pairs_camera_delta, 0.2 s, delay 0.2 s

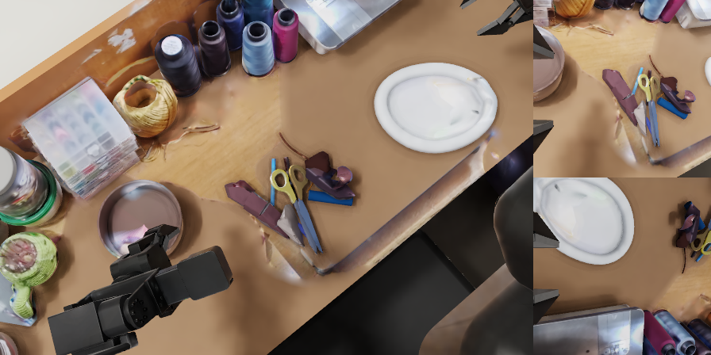R 325 -249 872, -49 25 83, -54 -84 -7, 40. L -122 108 791, 24 -21 95, 39 92 10, 58. Camera 965, 0 -26 -96

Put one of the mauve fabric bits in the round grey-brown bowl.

R: position x=-6 y=+22 z=+6 rotation rx=+2.6 ry=+2.9 rz=-12.0 grip=-1 | L: position x=+53 y=-24 z=+27 rotation rx=-3.7 ry=-2.0 rz=+14.1
